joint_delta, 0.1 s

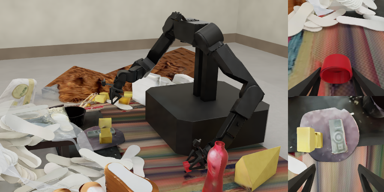R joints -27 25 54 -97 -32 -59 73, 436 -172 236, 39 -5 -92, -15 -99 -1, 76. L joints -29 -32 -4 67 26 -13 22, 199 414 67, 86 -10 -49, -12 -99 -1, 53. Camera 909 1684 962, -32 -88 -34, -94 35 0

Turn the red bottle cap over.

R500500500500500500500501 L556520482388475475613489
